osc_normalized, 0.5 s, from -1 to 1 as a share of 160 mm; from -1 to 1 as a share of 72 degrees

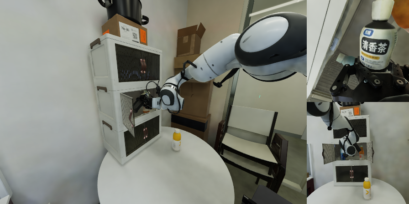R 850 46 419, 88 47 -9, 19 -50 -85, 66. Camera 164 339 612, 82 -51 -25, -53 -85 -1

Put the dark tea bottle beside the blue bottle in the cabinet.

[0.065, 0.025, -0.052, -0.276, -0.094, -0.001, 0.42]
